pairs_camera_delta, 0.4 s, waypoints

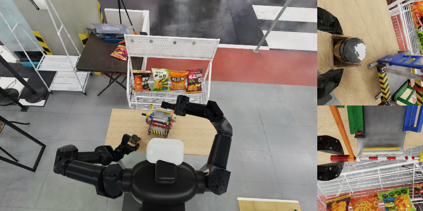R 148 39 1442, 2 9 100, 23 -97 8, 18. L -192 286 1405, 32 -15 94, 88 42 -23, 72. Camera 1408, 3 -52 -85

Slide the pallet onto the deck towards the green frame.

R: position x=-2 y=+1 z=+0 rotation rx=-0.1 ry=-0.3 rz=-0.1 grip=-18 | L: position x=+150 y=-20 z=-25 rotation rx=+0.0 ry=+5.3 rz=+7.7 grip=-41
